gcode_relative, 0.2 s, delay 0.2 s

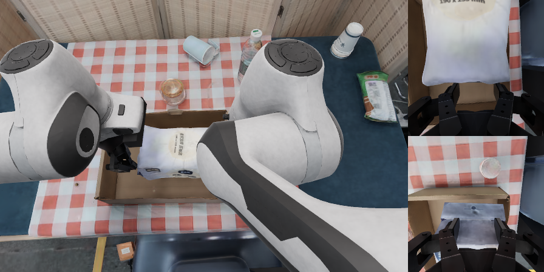R 350 -80 224, 0 13 -99, -100 6 1, 50. L 362 151 216, -4 -16 -99, -100 5 3, 50. Camera 144 -9 792, 40 -1 -92, -4 -100 -1

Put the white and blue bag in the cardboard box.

T1 G91 G1 X0.0 Y3.7 Z-42.9 A0.0 B0.0 C0.0 S50.0
T2 G91 G1 X-0.3 Y3.9 Z-42.9 A0.2 B-0.4 C0.2 S49.9
